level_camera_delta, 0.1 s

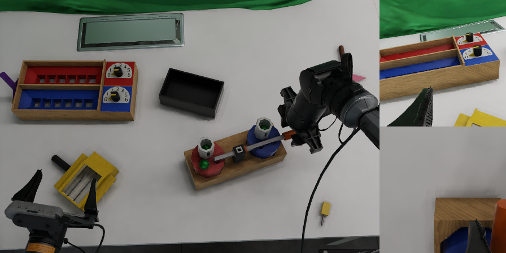R 198 758 305, -3 100 -2, 33 -1 -94, 41. L -264 692 184, 10 23 97, 98 16 -14, 100. Camera 858, -3 92 39, 100 4 0

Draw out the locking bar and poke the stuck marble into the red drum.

R500503499501500501501
